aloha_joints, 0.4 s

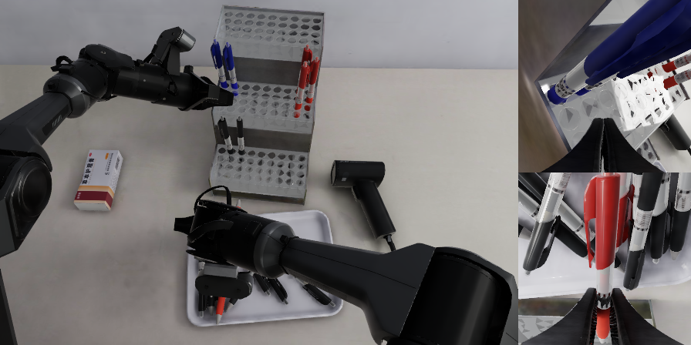R joints 61 126 -91 -29 53 -98, 295 71 69, 40 -3 -91, 8 100 0, 10. L joints -5 129 -98 -65 57 54, 505 96 165, 30 -78 -55, -52 -62 58, 0. Camera 12 5 718, 52 4 -85, 4 -100 -2
[-0.085, 2.249, -1.711, -1.140, 0.987, 0.937, 0.00, 1.060, 2.207, -1.582, -0.507, 0.933, -1.715, 0.10]

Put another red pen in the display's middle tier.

[-0.088, 2.261, -1.717, -1.114, 0.985, 0.914, 0.00, 1.059, 2.196, -1.585, -0.496, 0.944, -1.724, 0.00]
